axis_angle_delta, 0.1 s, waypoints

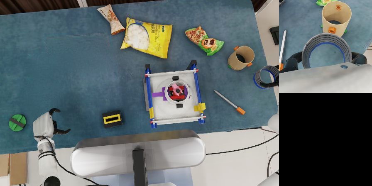R 437 -599 122, 46 41 -78, 66 -75 0, 91, tips -2 78 138, -10 159 146, -18 69 92, -34 75 80, -50 77 69. L 345 298 118, 23 -54 -81, 91 41 -2, 84, tips 2 79 136, 15 153 146, 21 69 88, 37 74 78, 53 78 69. Camera 199 -6 1119, 22 -3 -97, -11 -99 0

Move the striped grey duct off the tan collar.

right position: -1.4 -0.2 -4.3; rotation: 0.67 -0.69 0.26 1.3; gripper: 4.5; thumb: 0.0 0.0 0.0; index: 0.0 0.0 0.0
left position: 0.3 5.0 0.0; rotation: 0.14 0.13 0.98 3.5; gripper: 9.1; thumb: 0.0 0.1 -0.1; middle: 0.0 0.0 0.0
